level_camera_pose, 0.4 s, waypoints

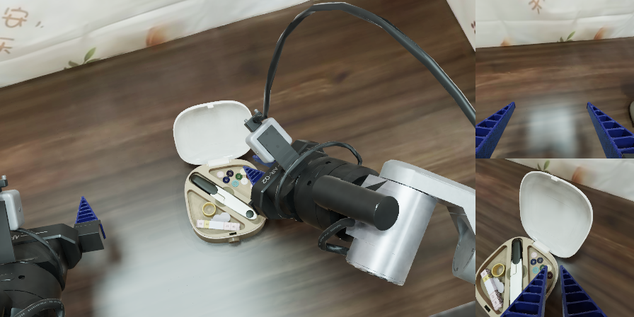R 22 812 298, -56 66 50, 67 0 75, 20. L -260 766 217, -13 57 81, 99 -2 17, 103. Camera 881, 0 94 35, 100 0 0
R505703324444566550567500575020 L435692304487557581599498517103

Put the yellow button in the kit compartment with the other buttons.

R512707331425549544551500586021
